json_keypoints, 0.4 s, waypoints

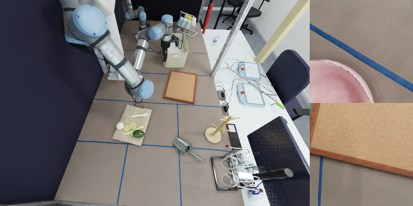R 453 -147 315, 0 -1 -100, 5 -100 1, 74. L 159 573 75, -12 23 -97, 47 -84 -26, 35. Camera 425 -1094 1037, -3 56 -83, 100 6 0
{"right": {"points": [453.0, -146.6, 435.4, 450.6, -100.4, 315.1, 455.2, -194.1, 315.6]}, "left": {"points": [174.0, 546.0, 190.6, 172.2, 550.4, 67.6, 146.3, 596.5, 81.8]}}

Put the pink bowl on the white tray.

{"right": {"points": [453.1, -146.7, 435.2, 450.6, -100.2, 315.0, 455.2, -194.5, 315.5]}, "left": {"points": [172.7, 548.4, 173.8, 170.9, 552.2, 50.7, 145.0, 598.8, 64.9]}}
